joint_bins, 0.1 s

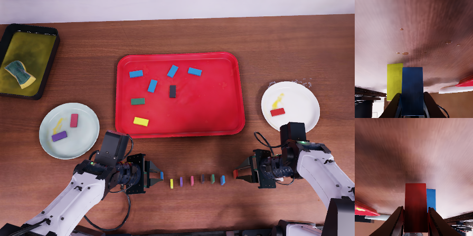R joints -7 80 31 -43 -41 80, 186 -157 46, 3 65 -76, -100 -3 -7, 19. L joints -19 75 27 -22 39 -114, 186 76 53, 5 -69 -73, 100 -1 8, 20. Camera 27 28 902, 36 -1 -93, -4 -100 0

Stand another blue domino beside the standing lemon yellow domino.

128 128 128 128 128 128 34 127 127 128 128 127 127 35
